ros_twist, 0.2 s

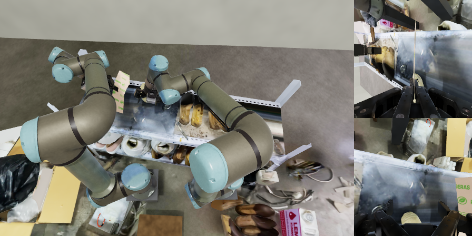R 389 184 743, 2 28 -96, 2 96 28, 88. L 467 362 762, -3 -66 -75, 3 75 -66, 3. Camera -174 44 1605, 48 -2 -88, -1 -100 2

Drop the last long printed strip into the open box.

right_twist: {linear: {x: -0.004, y: -0.066, z: -0.013}, angular: {x: -0.74, y: 0.04, z: -0.10}}
right_gripper: {position: 0.088}
left_twist: {linear: {x: -0.215, y: 0.149, z: -0.097}, angular: {x: 0.42, y: -0.02, z: 0.01}}
left_gripper: {position: 0.000}
